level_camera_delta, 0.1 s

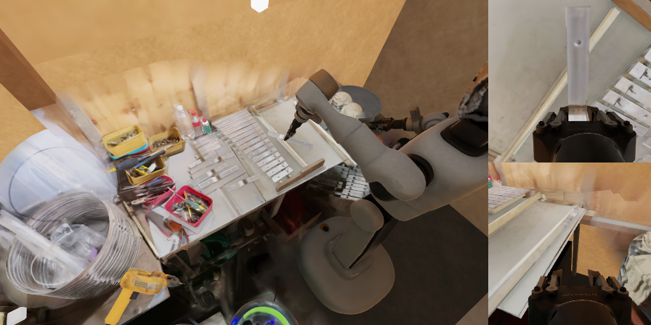R 714 929 924, -62 57 54, 65 -1 76, 45. L 234 952 851, -25 96 12, -41 0 -91, 33. Camera 1079, -1 81 58, 100 1 0

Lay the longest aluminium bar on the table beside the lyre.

R500500500500500500501 L531501519500510500467
